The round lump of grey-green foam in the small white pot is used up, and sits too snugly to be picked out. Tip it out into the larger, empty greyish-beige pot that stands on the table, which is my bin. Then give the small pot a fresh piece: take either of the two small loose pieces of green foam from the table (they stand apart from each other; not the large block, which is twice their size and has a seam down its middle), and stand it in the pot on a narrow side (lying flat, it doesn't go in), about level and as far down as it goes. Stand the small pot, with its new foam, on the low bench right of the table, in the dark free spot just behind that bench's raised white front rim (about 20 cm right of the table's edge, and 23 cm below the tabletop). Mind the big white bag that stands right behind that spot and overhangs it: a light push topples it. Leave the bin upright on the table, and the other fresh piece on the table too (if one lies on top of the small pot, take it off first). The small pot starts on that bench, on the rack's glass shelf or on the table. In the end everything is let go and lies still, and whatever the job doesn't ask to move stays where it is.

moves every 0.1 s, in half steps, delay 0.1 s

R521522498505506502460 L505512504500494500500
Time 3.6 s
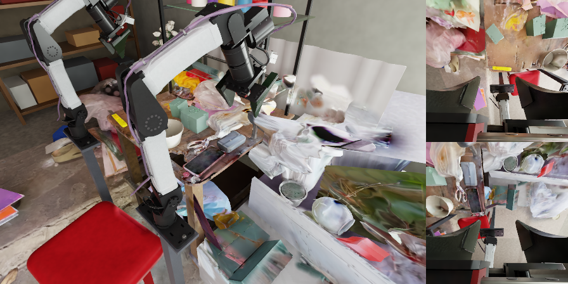C538 R521589399536588532572496430087 L397588524538588527569493428087

R538546497511512505460 L509522509503490499500
R547556497515514505460 L512528512503488497500
R554552502522514501478 L514522513508484497500
R557542510528514497485 L516510514512484492500
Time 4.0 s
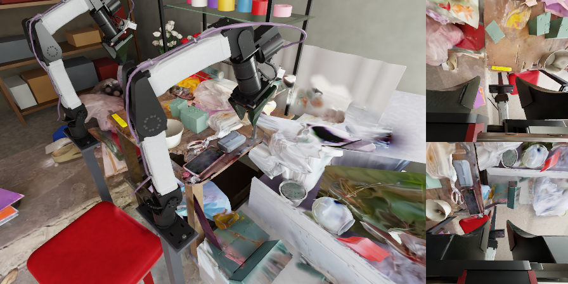C538 R526599397533590529566500425030 L398594526535590526571492430087

R561542512529514498500 L516508514514482493500
R546524514528510497500 L511502514512484492500
R550526516528512497500 L513506515512484492500
R554536517529512500500 L514510517512482492500
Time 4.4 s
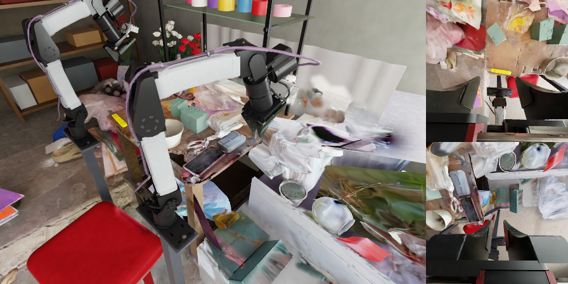C538 R535608396536586536560508421027 L400598527534589531576494435087

R561554512529516504500 L517516516511480494500
R549542513524514504500 L515508515511484494500
R553546515524514504500 L516508518512482492500
R556546516525514502500 L516510518512482492500
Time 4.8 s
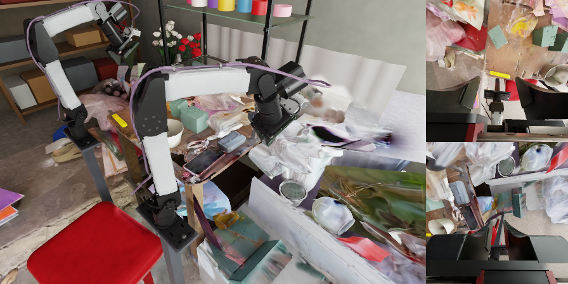C538 R542617396537584540553516417027 L402603529532588534580495440087

R565558511527516503500 L516516518512480492500
R552548510523514503500 L513506515512484492500
R552546512524514504500 L514506517514482493500
R556544512527514503500 L516506518514480493500
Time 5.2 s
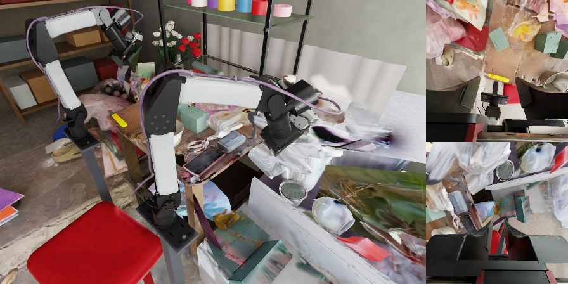C538 R548625396538582543547523415027 L403607531530588537583495445087

R566556510529516504500 L518514519514480493500
R551548509524514506500 L512508516512482492500
R550548511524514506500 L513508519512482492500
R554546511527514503500 L515510520512480492500
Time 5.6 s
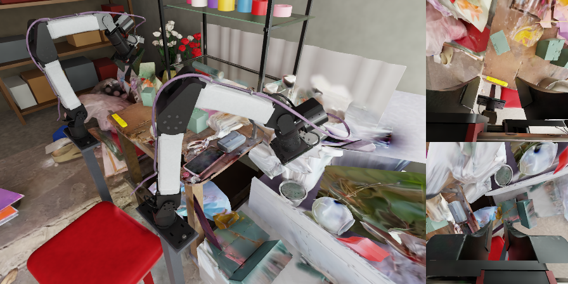C538 R557635396540579547539532413027 L405611533527587542587496452087

R562558508529516504500 L520516520512480492500
R548550506524514506500 L516510518511482494500
R543550511524514506500 L515512520511482494500
R546550514524514504500 L516518523511480494500
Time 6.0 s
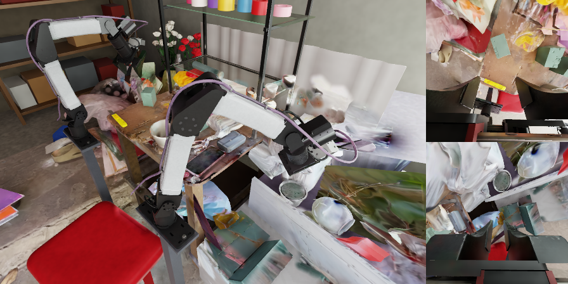C538 R563644396541577549532539413027 L407614534526585546590496457087

R552564512529516504500 L519528522511478496500
R538556508524514506500 L516522518508482497500
R533558510524514506500 L519522522508482497500
R537556516527516503500 L518526523508480497500
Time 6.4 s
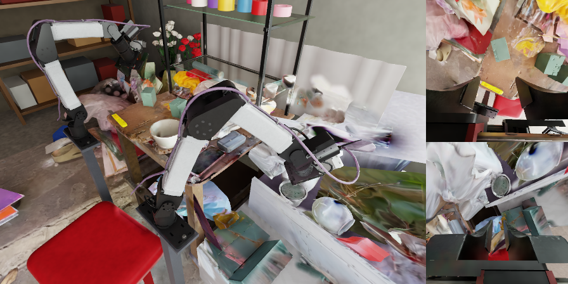C538 R569654397543574552523546415027 L408617536523584550593496463087

R539568520529518504500 L518534523508480497500
R528560515524514506500 L515528520508482497500
R529558513524514506500 L515526520508482497500
R535556515525516502500 L516526523511480496500
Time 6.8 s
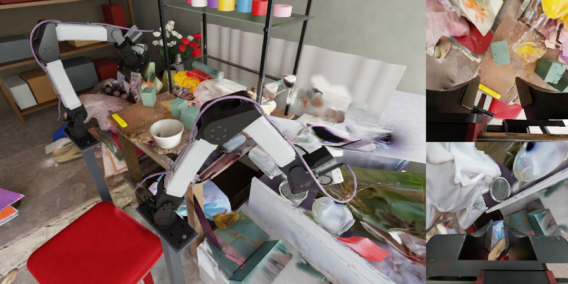C538 R573665399545571554515554417027 L410622537520583552595496470087

R539570515527518503500 L518532523510480498500
R527560512524514504500 L515528520507482499500
R525560513523512503500 L515524520508482497500
R531556518522510501500 L513522519508482497500
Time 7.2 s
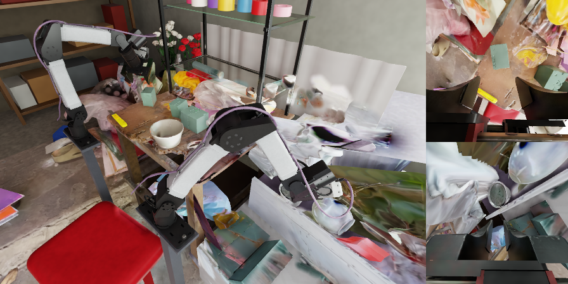C538 R577677401547568556507560421027 L412626539517582555597496476087

R537566521522510501500 L514526517508482497500
R531552518517508501500 L511522516507486499500
R536538523514504498500 L510520513507488499500
R540524524512502492500 L508514512507488499500
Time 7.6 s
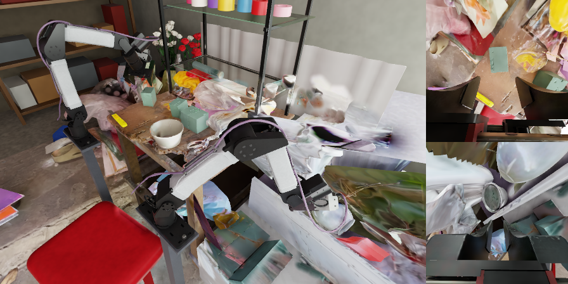C538 R578689402547567557500564423027 L413629541515581557598495481087

R543524526510500491500 L508514512506488501500
R530530522511500496500 L506514511504490500500
R522528521509500500500 L504514511504492500500
R517520521507498499500 L505510509504492500500
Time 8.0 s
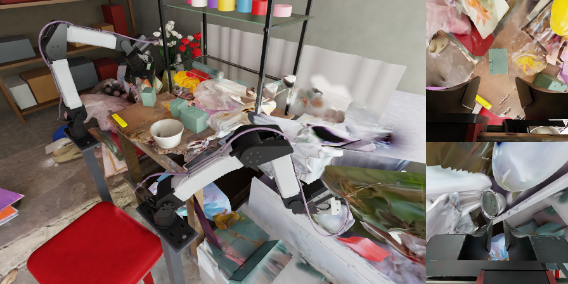C538 R583694403550565557500566425027 L414630542514580559599495484087

R516514523508498497500 L503510508504492502500
R514512522506498496500 L503510508504492502500
R514516524505498498500 L503510508504494502500
R512518523505496498500 L505508509504494500500
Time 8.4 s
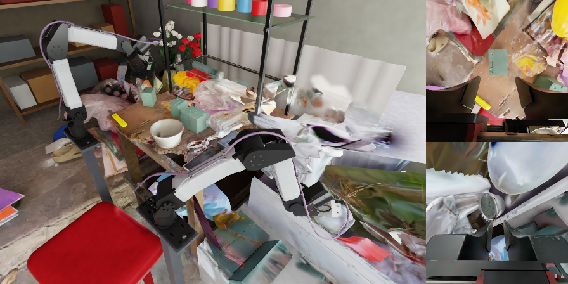C538 R584696404551564557500566425027 L414631542513580559599495485087

R512518523505498498500 L506508507504494500500
R511514520 L504510506504494502500
R507508518 L502510505504494502500
R508504517 L502508505504494502500
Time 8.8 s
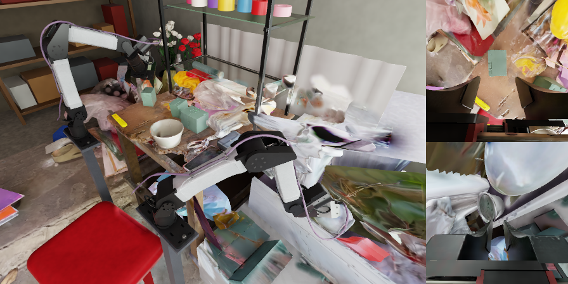C538 R585699405551564558500567425027 L414632542513579559599495486087

R509502515 L500506504504496502500
R509502515 L500506504
R509502515 L501508503
R505502513 L501506503
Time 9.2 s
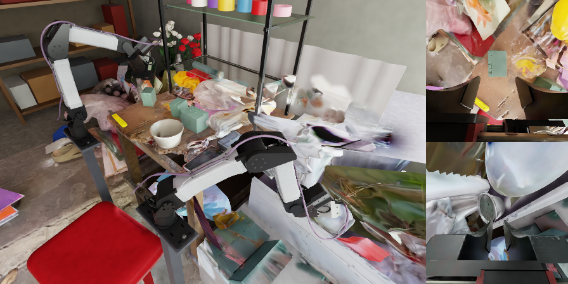C538 R586699405551563558501567426027 L415632543511579560599495487087

R500502509
R498500505
hold
hold
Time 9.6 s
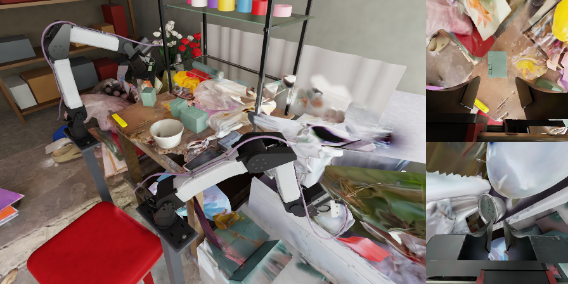C538 R586699406551563558501568426027 L415632543511578561599496488087

hold
R497518521502498501494 L501512513500498500500
R497536540500498500494 L500524529500496500500
R502542545 L501538531
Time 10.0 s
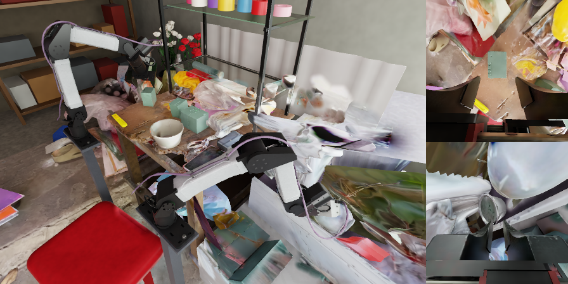C538 R587701409551562560502568427021 L415634544511578561599496488087

R507538538 L500542530
R517520521 L499542528
R525506507497506497500 L501540527
R521502498496508498500 L502528521
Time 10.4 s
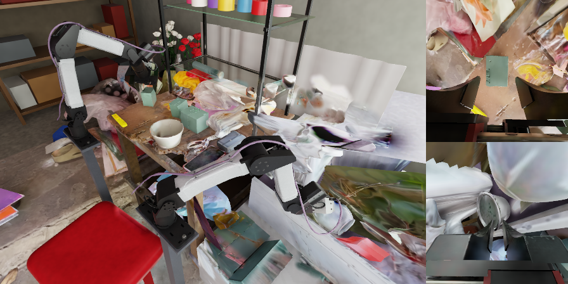C538 R586705415549562562504569428021 L415642547508579561600496491087

R513506495496506500500 L503524519
R506508496496506500500 L503520519
R504510495495506502500 L501522518
R503508497495506502500 L499522513
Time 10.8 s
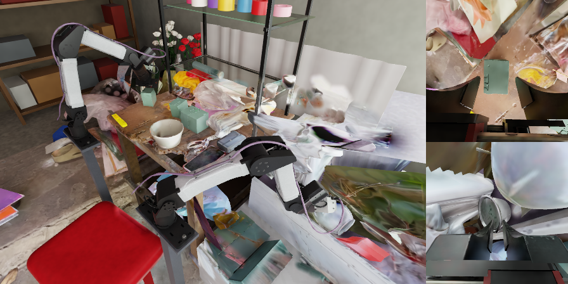C538 R588705416549561562504570428021 L415646549509578562600496491087

R504508495496506500500 L500518511
R504508495496504500500 L501516512
R503508493496504500500 L501518513
R505506494496504500500 L498514510
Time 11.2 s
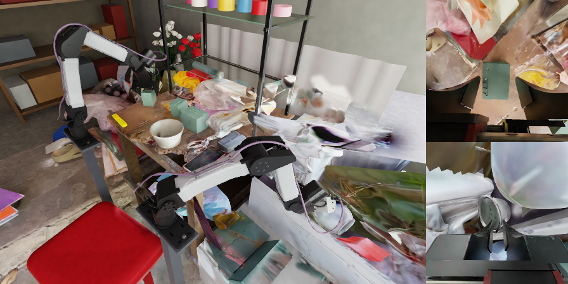C538 R588705416549561562503570428021 L416648550509578562600496491087

R503506493496504500500 L499512508497504501487
R502504495 L499510506498504499487
R500504496 L500508504498504499492
R499504497 L498504504
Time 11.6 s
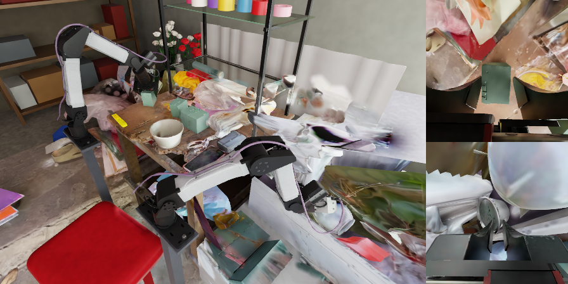C538 R588706415551562560502568427021 L416650551509578562600496492075

L498504504
L498504504
L497504503
L497504501
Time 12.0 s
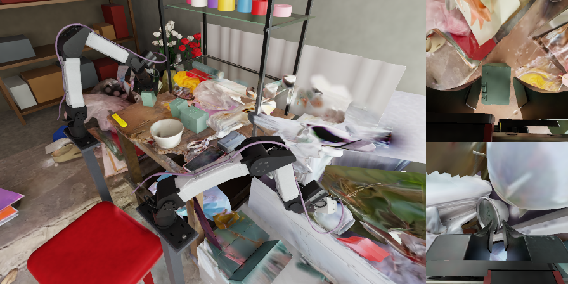C538 R589706415551562559502568427021 L415650552509578563600496491075

hold
L503502497
L503502497
hold
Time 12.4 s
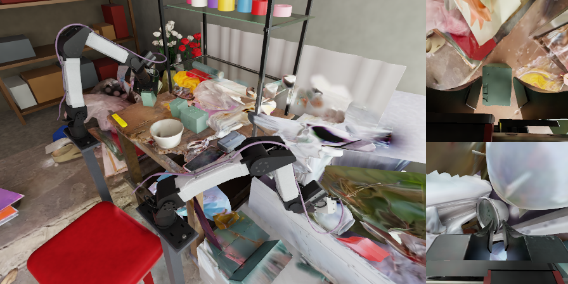C538 R588706415551562559502568427021 L415650551510578562599496490075

hold
hold
hold
R497500501500500500480 L500500500500500500471
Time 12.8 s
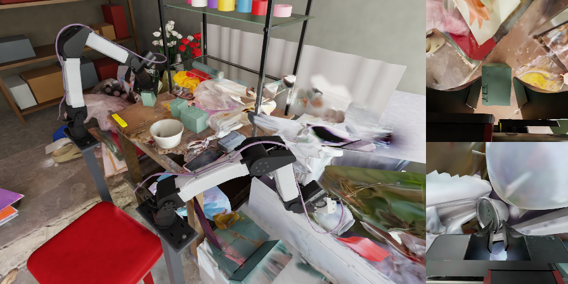C538 R588706415551562559502568427021 L415650551510578561599495490075

R497500501500500500480 L500500500500500500471
R499500502500500500491 L500500500500500500482
R499500502500500500495 L500500500500500500494
R500500500500500500495 L500500500500500500494
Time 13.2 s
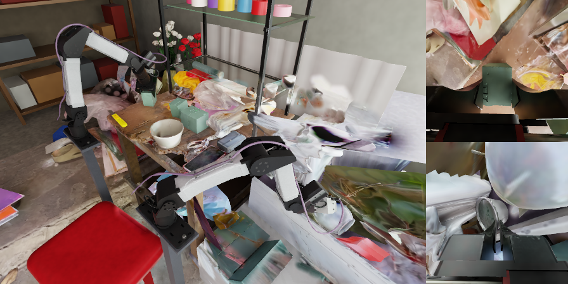C538 R588706415551563559502568427006 L415650551510578561599495490052

R500500500500500500495 L500498500500500500494
L500500500500500500504
hold
R499494497 L500474500
R501488494 L500450500
R505478483 L502424495500504500500
R509470475498500504495 L506406492500508500500
R510464472 L506404487501510498500
R508460473 L505410478503514499500
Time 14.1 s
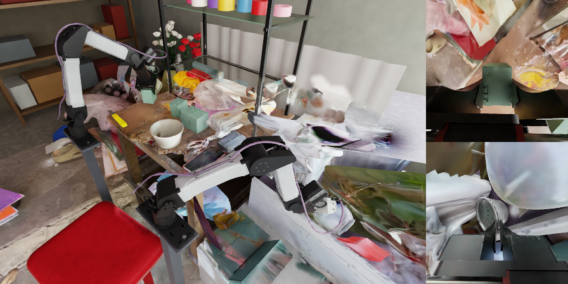C538 R588706415550563559501568427006 L416644552511579561599496488052

R511456470497498503495 L505422474500516500500
R514452469 L506432472500516500500
R517450472 L509436475501516498500
R519450473 L510440478503514499500
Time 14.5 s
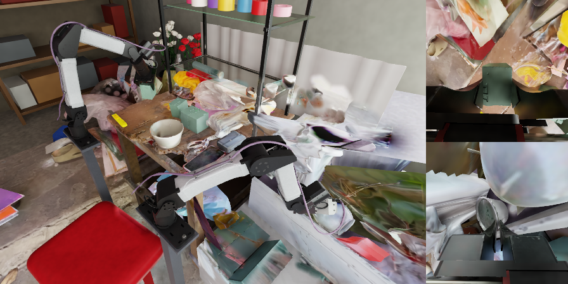C538 R587706413547565559499567426006 L417639549513580559598497482052

R520448474 L509440480503512497500
R524446476 L511440481503512497500
R524444476 L510438483504512495500
R524442476498500495495 L509438484504512495500
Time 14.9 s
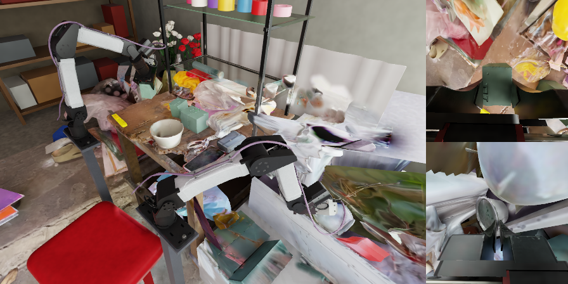C538 R587705413546566559499567426006 L418636547515580558597497478052

R524444476 L508442486504508495500
R524444476 L508448488504506495500
R523446477499502493495 L507452490504504495500
R523446477501502494495 L504454491504504495500
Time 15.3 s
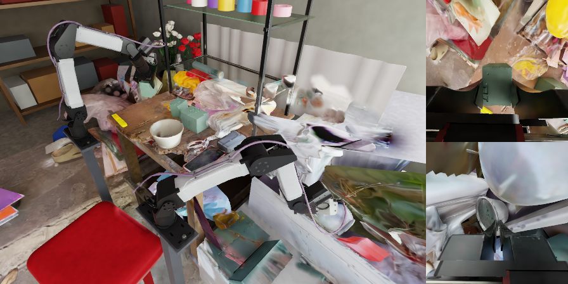C538 R587705412546567559499566425006 L418635547517580557597497475052

R523448477501502494495 L506454492504504495500
R522452481501502494495 L505454494504504495500
R515464491501500494495 L504460495505502494500
R506478505 L502476496
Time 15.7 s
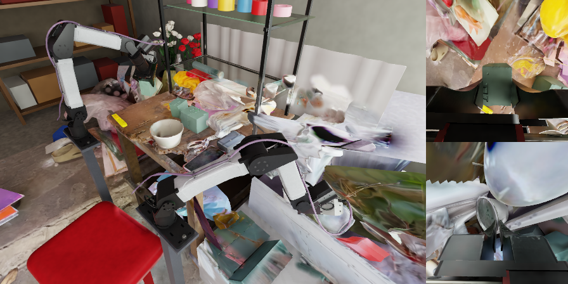C538 R590699408548567557498566425006 L419630546519578559597496474052

R500492511 L498494495
R495500511 L499506497
R496502509 L500506500
R498502505 L502504501
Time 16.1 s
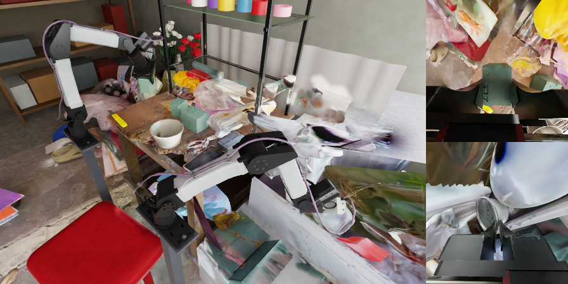C538 R591698408549566557499566425006 L418628545520578559596495474052

L502504501
L502504501
L502504501
L502504501
L501504503
L501504503
L502504501
R498490499508500501495 L508496486499512502500
R495482498516500503495 L517488472499524502500
R495468498514500504495 L523480458499534502500
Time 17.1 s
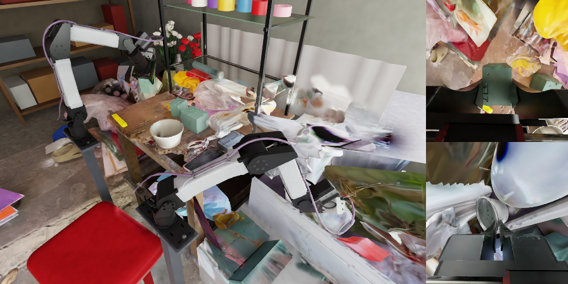C538 R590698409547565560500568426006 L420629544522579558595495471052

R500454500510502502495 L523470449500542500500
R506450492506504501495 L521462444501546498500
R504450486504504500495 L520460441503548499500
R485462469 L520466436500548500500
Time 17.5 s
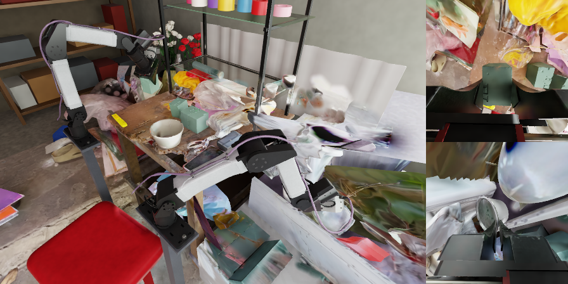C538 R589693410547562562501570429006 L426624537534578553587494452052

R464476453499504506495 L518474436498550504500
R449478438499504506495 L513478440498546504500
R449472433 L513476447499542502500
R452466437 L512472453500536500500
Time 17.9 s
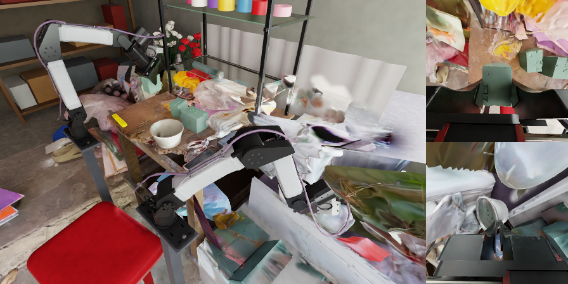C538 R578691402544565561494570429006 L430621527544579542573495432051

R464444449502500490495 L513468456503536499500
R472426459504498486495 L515464456503536497500
R481420470504498486495 L516462459503534497500
R482414472504498486495 L515462461502534496500
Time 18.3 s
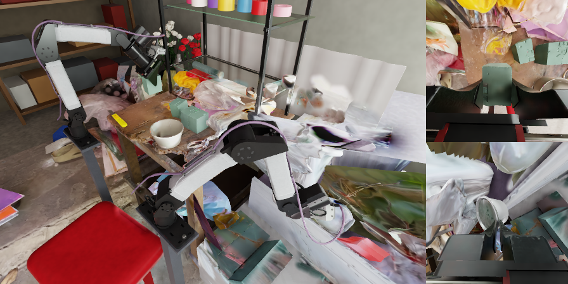C538 R572683396546563562496571430006 L432619521549580536563496422051

R476416470503498488495 L515462461502534496500
R464420467504498491495 L512466457502534496500
R459422473503496493495 L513466456502536496500
R453424483501494492495 L513464456502536496500
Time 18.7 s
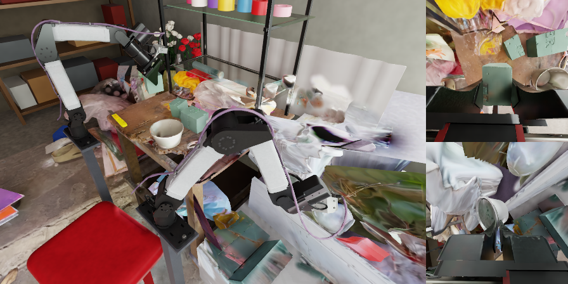C538 R569668393551558564503573432006 L435616515554580527550496414051

R450428495499494493495 L515462456502536496500
R447430501499492493495 L513462456502534496500
R446430502497492492495 L513466456502534496500
R446432509497492492495 L511470455499536497500
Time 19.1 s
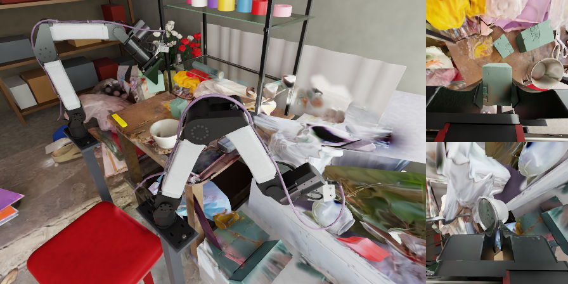C538 R562655393554553565512572432006 L439612509558579519536496407051

R458458505496494498495 L506478468499526497500
R458460505496494498495 L507480470499524497500
R454460510496492498495 L507482470500524500500
R442446513495490496495 L510480467500526500500
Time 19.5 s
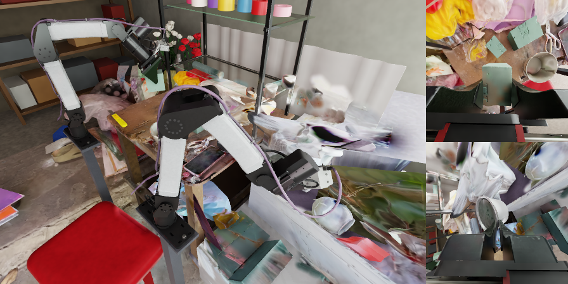C538 R557645393556550566517571431006 L440609504560579512525496403051

R458458512495492496495 L509484475499520497500
R453460516495492496495 L504496480497516501500
R445468521495490498495 L501502483497514503500
R437464524495490498495 L504500482497514501500
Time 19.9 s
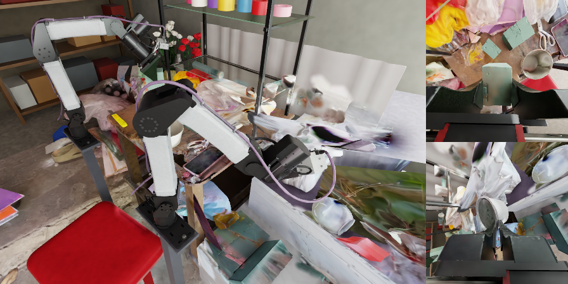C538 R551636395557547568526568431006 L441607502562578508518496402051

R433460532492490492495 L506500487497512501500
R433468538493492490495 L504502491497510501500
R429480541491494491495 L502502495497506501500
R432486540491498491495 L502504495
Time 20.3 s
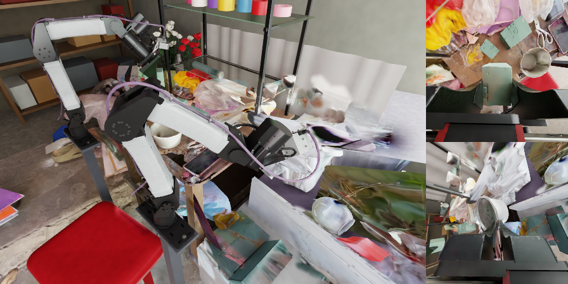C538 R540627403555541573539564434006 L441606500562578506515496401051

R438484536491500491495 L502504495
R443482536491502491495 L502504495
R446482533491504491495 L502504496
R446482533491506491495
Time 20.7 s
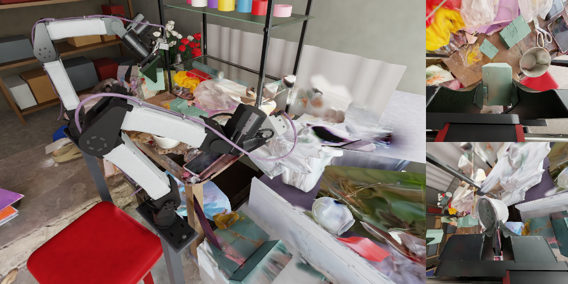C538 R528620411554537576551558436006 L441606500562579505514495401051

R447486531491508491495
R472498514490512498495
R476498514490512498495
R473496516491514496495
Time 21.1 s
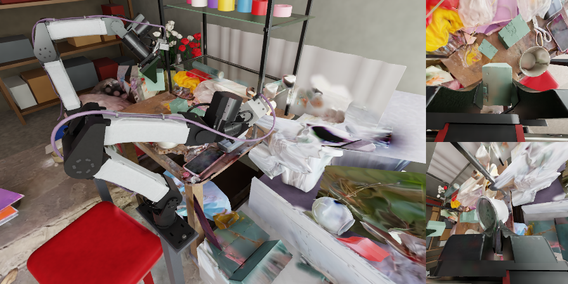C538 R519616417553534578557553438006 L442607500562579504513495401051

R456484531491508490495
R475484517492510492495
R484488511492514492495
R488488512492516494495
